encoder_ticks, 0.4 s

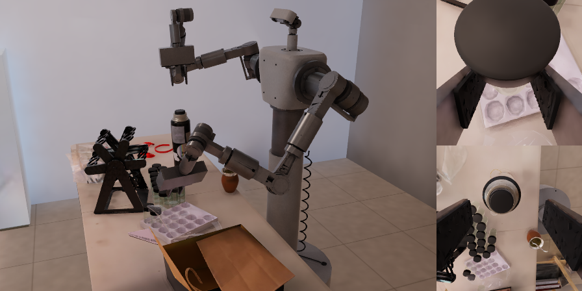R joints -18 68 -122 114 100 -141 4, 394 -398 464, -6 2 -100, -99 8 6, 62. L joints -126 -83 112 -88 -54 94 47, 588 212 181, 8 -64 -77, -99 -14 1, 36. Camera 939 1680 916, -32 -88 -34, -94 34 0
1843,2819,654,3346,3180,438,2094,62,615,1107,3322,1043,1431,3117,2586,36

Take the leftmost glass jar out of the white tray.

1843,2819,654,3346,3180,438,2094,60,706,1018,3451,981,1552,3089,2511,26
